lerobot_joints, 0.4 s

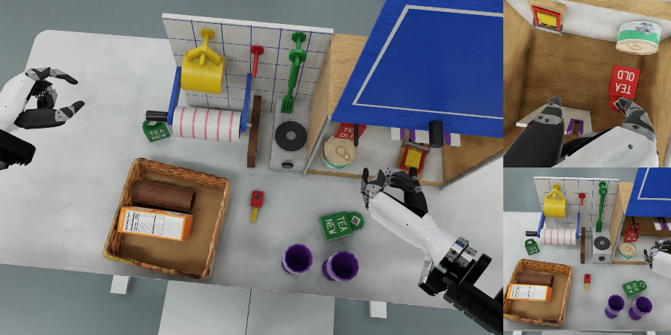R joints 23 -63 40 112 148 -15 -5, 409 -212 148, 93 -3 -36, -4 98 -18, 64, tips -3 127 207, 1 192 208, -19 118 166, -41 124 160, -62 131 156. L joints -17 69 -44 -91 54 22 -12, 469 337 173, 53 -75 -41, 84 39 38, 30, tips 13 119 201, 14 168 216, 27 115 170, 49 119 164, 70 124 158. Camera 176 0 757, 32 3 -95, 13 -99 1
{"right_j1.pos": 23.0, "right_j2.pos": -62.9, "right_j3.pos": 40.0, "right_j4.pos": 112.2, "right_j5.pos": 148.3, "right_j6.pos": -15.3, "right_j7.pos": -5.2, "right_grip.pos": 70, "right_thumb_x.pos": -3.2, "right_thumb_y.pos": 126.7, "right_thumb_z.pos": 206.6, "right_index_x.pos": 0.8, "right_index_y.pos": 191.9, "right_index_z.pos": 207.8, "right_middle_x.pos": -19.5, "right_middle_y.pos": 118.1, "right_middle_z.pos": 166.3, "right_ring_x.pos": -41.2, "right_ring_y.pos": 123.5, "right_ring_z.pos": 160.4, "right_little_x.pos": -62.5, "right_little_y.pos": 131.1, "right_little_z.pos": 156.0, "left_j1.pos": -17.3, "left_j2.pos": 68.7, "left_j3.pos": -44.4, "left_j4.pos": -91.2, "left_j5.pos": 53.9, "left_j6.pos": 22.4, "left_j7.pos": -11.9, "left_grip.pos": 31, "left_thumb_x.pos": 13.2, "left_thumb_y.pos": 118.6, "left_thumb_z.pos": 201.5, "left_index_x.pos": 14.2, "left_index_y.pos": 168.1, "left_index_z.pos": 215.7, "left_middle_x.pos": 26.9, "left_middle_y.pos": 115.3, "left_middle_z.pos": 169.8, "left_ring_x.pos": 48.7, "left_ring_y.pos": 119.5, "left_ring_z.pos": 163.8, "left_little_x.pos": 70.2, "left_little_y.pos": 124.4, "left_little_z.pos": 157.7}

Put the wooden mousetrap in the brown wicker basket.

{"right_j1.pos": 9.7, "right_j2.pos": -52.5, "right_j3.pos": 53.1, "right_j4.pos": 102.1, "right_j5.pos": 148.4, "right_j6.pos": -19.4, "right_j7.pos": -1.8, "right_grip.pos": 75, "right_thumb_x.pos": -3.3, "right_thumb_y.pos": 127.6, "right_thumb_z.pos": 206.2, "right_index_x.pos": 0.8, "right_index_y.pos": 191.9, "right_index_z.pos": 207.8, "right_middle_x.pos": -19.5, "right_middle_y.pos": 118.0, "right_middle_z.pos": 166.2, "right_ring_x.pos": -41.2, "right_ring_y.pos": 123.5, "right_ring_z.pos": 160.3, "right_little_x.pos": -62.5, "right_little_y.pos": 131.1, "right_little_z.pos": 156.0, "left_j1.pos": -17.3, "left_j2.pos": 68.7, "left_j3.pos": -44.4, "left_j4.pos": -91.2, "left_j5.pos": 53.9, "left_j6.pos": 22.4, "left_j7.pos": -11.9, "left_grip.pos": 36, "left_thumb_x.pos": 13.3, "left_thumb_y.pos": 118.9, "left_thumb_z.pos": 201.4, "left_index_x.pos": 14.2, "left_index_y.pos": 167.8, "left_index_z.pos": 215.7, "left_middle_x.pos": 26.9, "left_middle_y.pos": 115.3, "left_middle_z.pos": 169.8, "left_ring_x.pos": 48.7, "left_ring_y.pos": 119.5, "left_ring_z.pos": 163.8, "left_little_x.pos": 70.2, "left_little_y.pos": 124.4, "left_little_z.pos": 157.7}
